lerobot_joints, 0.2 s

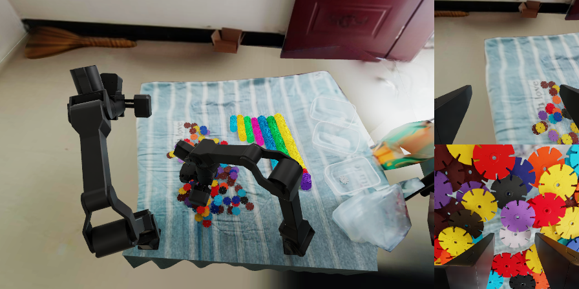R joints 56 112 72 -50 -1 -19, 189 59 11, 0 1 -100, 97 -25 -1, 38. L joints 19 68 74 -46 16 13, 333 296 300, 78 -2 -63, -2 -100 1, 86. Camera -184 8 862, 55 2 -83, 3 -100 0
{"right_j1.pos": 56.5, "right_j2.pos": 111.6, "right_j3.pos": 71.7, "right_j4.pos": -49.6, "right_j5.pos": -0.7, "right_j6.pos": -18.9, "right_grip.pos": 45, "left_j1.pos": 19.0, "left_j2.pos": 68.1, "left_j3.pos": 73.8, "left_j4.pos": -46.5, "left_j5.pos": 15.9, "left_j6.pos": 13.0, "left_grip.pos": 100}

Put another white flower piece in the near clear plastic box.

{"right_j1.pos": 56.6, "right_j2.pos": 112.4, "right_j3.pos": 71.7, "right_j4.pos": -49.0, "right_j5.pos": -0.8, "right_j6.pos": -17.4, "right_grip.pos": 46, "left_j1.pos": 19.0, "left_j2.pos": 68.1, "left_j3.pos": 73.8, "left_j4.pos": -46.5, "left_j5.pos": 15.9, "left_j6.pos": 13.0, "left_grip.pos": 100}
